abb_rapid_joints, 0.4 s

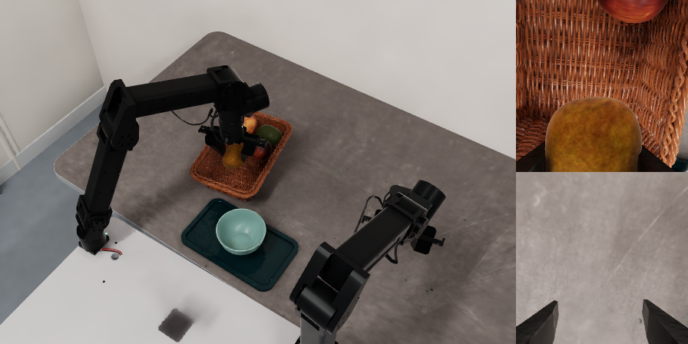R joints -9 83 64 -44 -9 -17, 347 -335 131, 45 9 -89, 18 -98 0, 52. L joints -30 114 104 -76 -1 -42, 342 113 122, 3 -2 -100, 22 -97 2, 49. Camera -364 -411 1154, 53 34 -78, 54 -84 0
T_ROB_R: MoveAbsJ [-9.0,82.9,63.8,-44.1,-9.3,-17.4], vmax, fine, tool0;
T_ROB_R: g_MoveTo 52.1;
T_ROB_L: MoveAbsJ [-30.2,114.1,104.2,-76.3,-0.7,-42.3], vmax, fine, tool0;
T_ROB_L: g_MoveTo 48.7;

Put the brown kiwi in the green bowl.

T_ROB_R: g_MoveTo 53.0;
T_ROB_L: MoveAbsJ [-32.0,113.1,102.8,-76.7,-0.7,-43.1], vmax, fine, tool0;
T_ROB_L: g_MoveTo 7.9;
